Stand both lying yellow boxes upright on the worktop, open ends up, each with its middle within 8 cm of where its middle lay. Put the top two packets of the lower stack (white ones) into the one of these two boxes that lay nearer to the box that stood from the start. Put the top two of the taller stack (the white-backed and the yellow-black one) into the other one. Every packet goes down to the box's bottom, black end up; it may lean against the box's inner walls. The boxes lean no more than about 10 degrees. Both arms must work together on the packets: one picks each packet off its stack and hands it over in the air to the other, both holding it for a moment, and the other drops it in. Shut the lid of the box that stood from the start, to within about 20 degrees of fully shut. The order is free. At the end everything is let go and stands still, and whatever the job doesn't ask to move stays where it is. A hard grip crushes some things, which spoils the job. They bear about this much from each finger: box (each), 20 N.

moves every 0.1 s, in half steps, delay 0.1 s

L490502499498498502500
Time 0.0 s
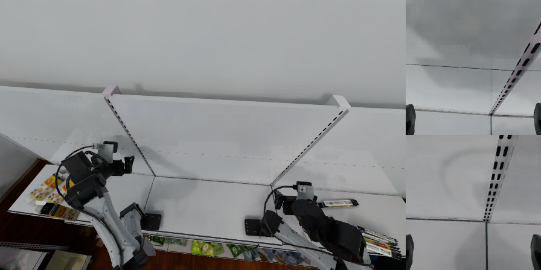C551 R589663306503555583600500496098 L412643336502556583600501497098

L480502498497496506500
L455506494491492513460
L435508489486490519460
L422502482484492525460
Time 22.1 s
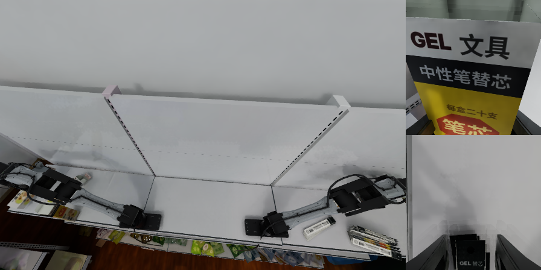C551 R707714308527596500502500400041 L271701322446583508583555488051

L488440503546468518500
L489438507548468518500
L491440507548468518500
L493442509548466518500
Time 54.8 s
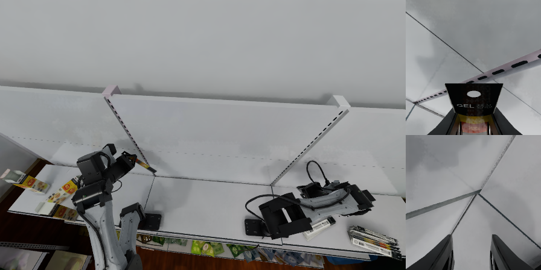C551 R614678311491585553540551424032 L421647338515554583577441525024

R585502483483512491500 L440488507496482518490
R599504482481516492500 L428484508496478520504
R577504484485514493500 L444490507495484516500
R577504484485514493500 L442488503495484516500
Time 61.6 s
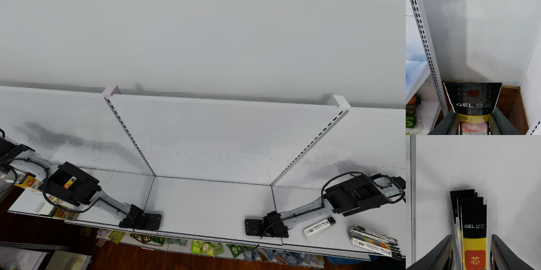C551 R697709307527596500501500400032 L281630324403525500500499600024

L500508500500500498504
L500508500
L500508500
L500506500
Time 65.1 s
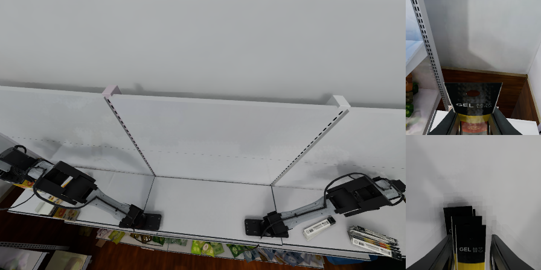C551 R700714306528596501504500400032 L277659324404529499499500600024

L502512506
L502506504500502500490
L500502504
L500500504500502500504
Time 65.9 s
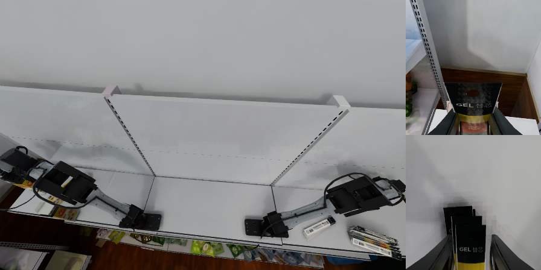C551 R700714306528596501504500400032 L277660324404529500500500600024

hold
hold
L500500500500500500490
hold
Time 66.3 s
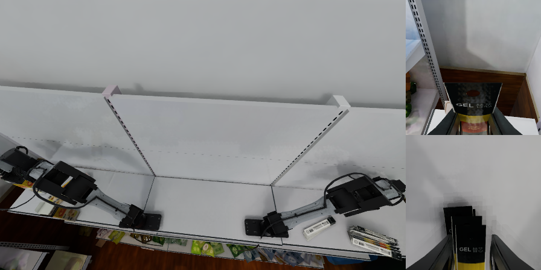C551 R700714306528596501504500400032 L277660325404529500500500600023

L500500500500500500504
hold
hold
hold
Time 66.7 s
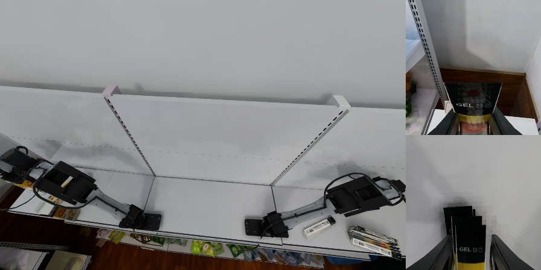C551 R700714306528596501504500400032 L277660325404529500500500600024

L500500500500500500490
R500502498 L500500500500500500522
R498504498 L500500500500500500523
R498508500498500502500 L500500500500500500514
R500508500 L502498500
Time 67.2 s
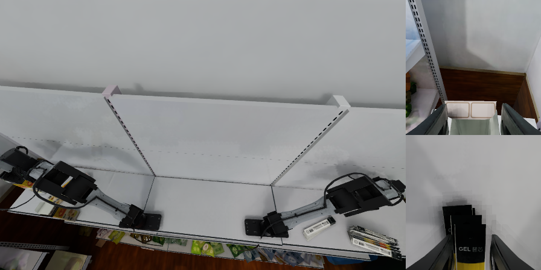C551 R699715306527596501504500400032 L277660325404529500500500600045

R500508500 L512496499
R502508500 L522492500
R502506500 L542478498
R500506500 L552456498502498506500
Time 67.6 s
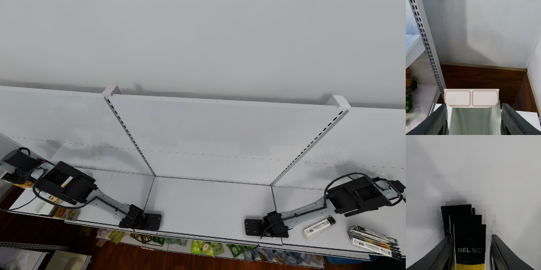C551 R700716306527596501504500400032 L279666324406533500500502600045

R500506500 L552434500503498510500
R500506500 L548434504503498510500
R500506498 L544444500503498510500
R500504498 L540454497502496506500
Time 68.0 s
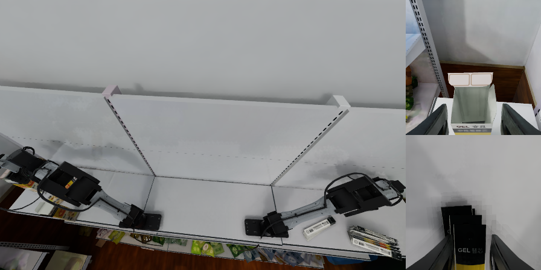C551 R700716306527596501504500400032 L285661325405532501502502600045

R498504498 L536456497502496506500
R498504500 L532454497502496506500
R498504500 L528458498504496506500
L528460496504496506500
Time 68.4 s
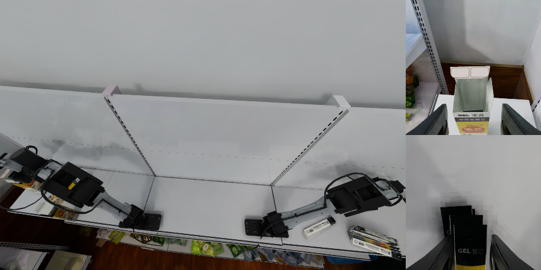C551 R700716306527596501504500400032 L289660325405531501502502600045

L530462496504496506500
L532460497502496506500
L526460496504496506500
L520462496504496506500
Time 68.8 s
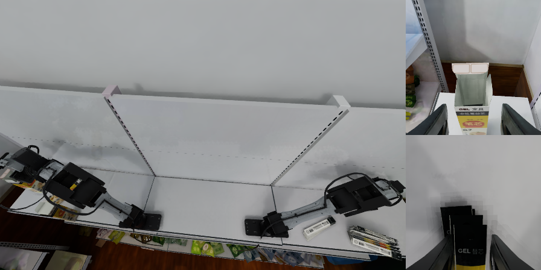C551 R700716306527596501504500400032 L291659325405531501502502600045

L516466495504496506500
L514470495504496506500
L514468497504496506500
L514466497504496506500
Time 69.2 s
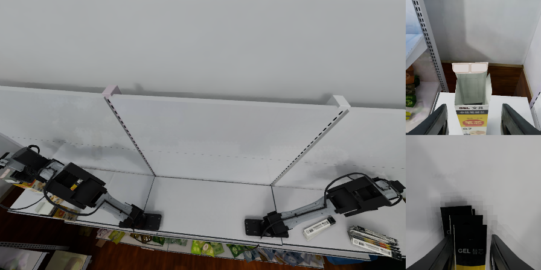C551 R700716306527596501504500400032 L292658324405531501502502600045

L512468497504496506500
L508480497
L502494498
hold
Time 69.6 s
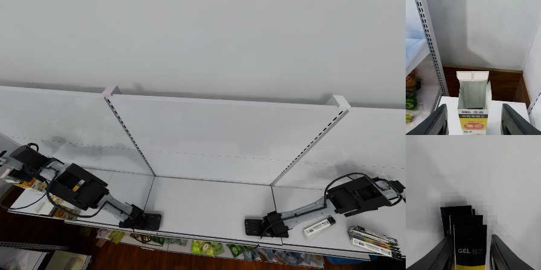C551 R700716306527596501504500400032 L293654324404528500500500600045

L500504502
L500504502
hold
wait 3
R500500500500500502488
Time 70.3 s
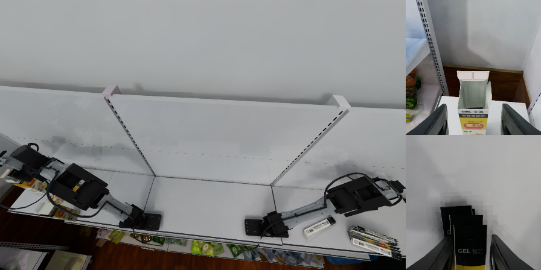C551 R700716306527596501504500400029 L293654324404528500500500600045

R500500500500500502488
R500500500500500502494
hold
hold
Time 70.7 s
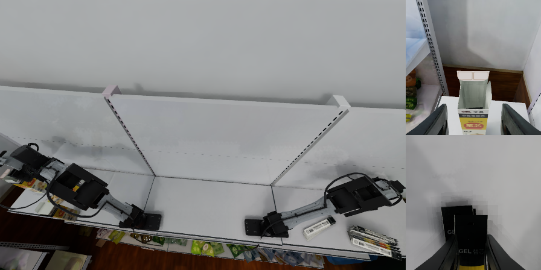C551 R699716306526596501504500400024 L293654324404528500500500600045

hold
R502500500500500500507
R502500500
R502494500500500498500
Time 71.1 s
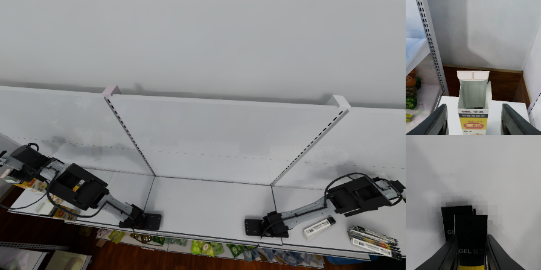C551 R700716306526597501504500400024 L293654324404528500500500600045

R502488502
R504478502501500494500
R508466501501500492500
R508462501501500492500
R510456501503500490500
R510456501503500490500
R510458501503500490500
R510458503503500490500
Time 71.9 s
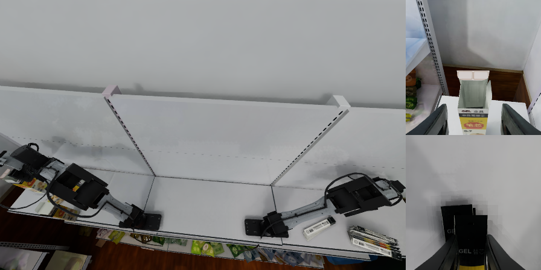C551 R699716306526597501504500400024 L293654324404528500500500600045

R510458503503500490500
R510458503503500490500
R510458503503500490500
R510458503503500490500
R510460503503500490500
R508466503501500492500
R504480502
R502496502
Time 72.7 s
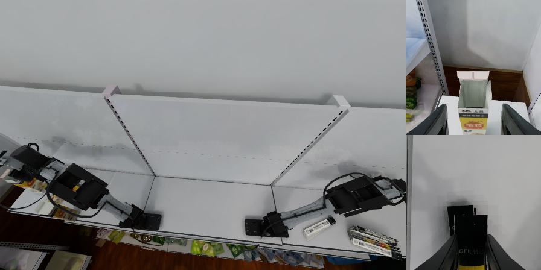C551 R700711307530596502504501400024 L293654324404528500500500600045

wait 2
R500508498
R500516498498500502500
R498524498
R496528498499500506500
R494534499499500508500
R492536497497500508500
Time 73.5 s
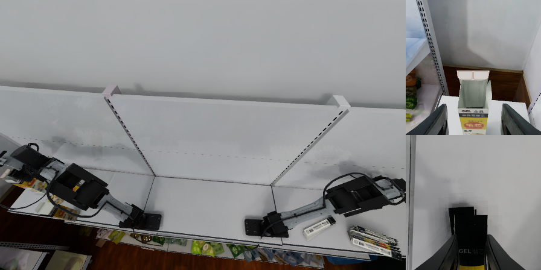C551 R701711307530595502504501400024 L293654324404528500500500600045

R492540499497500508500
R492544499497500510500
R492544497497500510500
R492544497497500510500
R492542497497500510500
R492542499497500508500
R492542499497500508514
R494536497499500508507
R496522496
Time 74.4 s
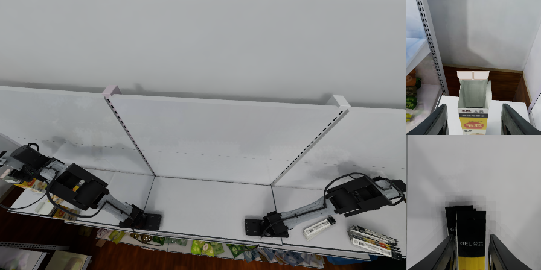C551 R700715307527596501504500400034 L293654324404528500500500600045

R498510500
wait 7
R500498500
hold
R500496502
R500494502500500498500
R502494500
R500494500
R500494498
R500494498
R500496498
R500494500
R500496500
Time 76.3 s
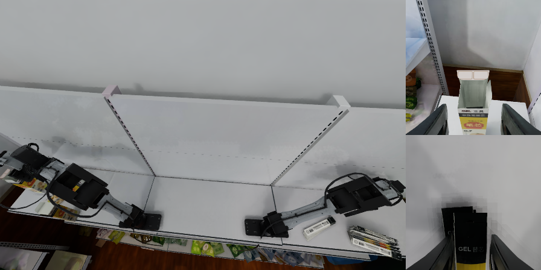C551 R700716306526597501504500400032 L293655324404528500500500600045

R500496498
R500496498
R500496498
R498496500
R498496500
R500496500
R500494498
R502494498
R502490500
R502488500
R504484500500500496500
R504480500
R504480500
R504482500
R504486500
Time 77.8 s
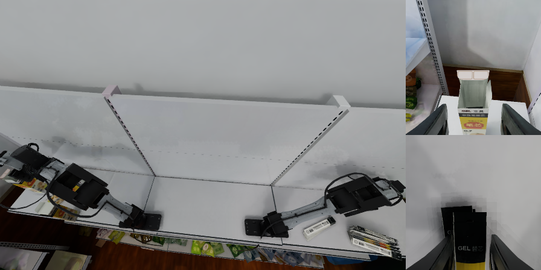C551 R700716306526596501504500400032 L293655324404528500500500600045

R502488500
R502492500
R502494500
R502494498500500500500
R500494498
R500494500
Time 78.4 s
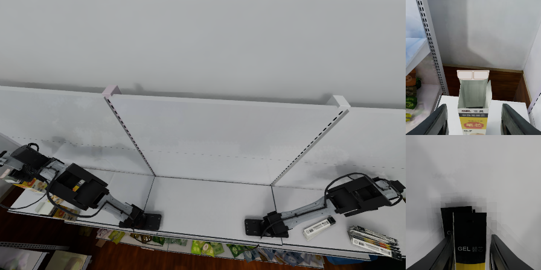C551 R699716306526597501504500400032 L293655324404528500500500600045

R500494500
R502494500
R500494500
R500494502
R502494500
R502494500
R504494502
R504494502
R504494502
R504494502
R504494502
R504494502
R504494500
R504494500
R502496502
R502496502
